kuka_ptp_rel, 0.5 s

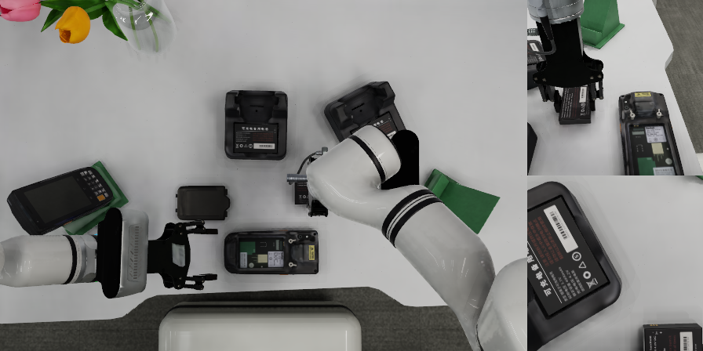R joints 68 117 -146 -22 -98 -57 -55, 359 -88 21, 0 5 -100, -100 3 0, 46. L joints -28 -92 134 63 69 52 -80, 264 78 89, -3 -71 -70, -100 4 0, 60. Camera 296 -4 878, 10 -1 -99, -3 -100 0

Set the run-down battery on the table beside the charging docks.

R: PTP_REL {A1 -0.13, A2 -0.03, A3 -0.11, A4 -0.27, A5 -0.07, A6 0.07, A7 0.18}
R: GRIP(0.0)
L: GRIP(60.8)
